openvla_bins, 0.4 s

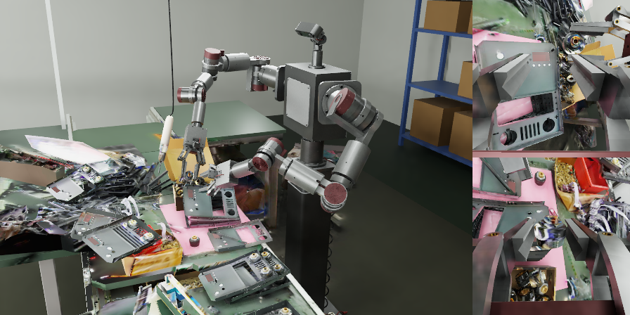R -184 70 1851, -11 94 -31, -93 -21 -31, 37. L -127 97 1789, -60 23 77, 5 -94 33, 48. Camera 880, 0 -94 -34

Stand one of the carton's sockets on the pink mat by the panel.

132 127 124 131 123 128 1 123 118 131 133 125 126 153
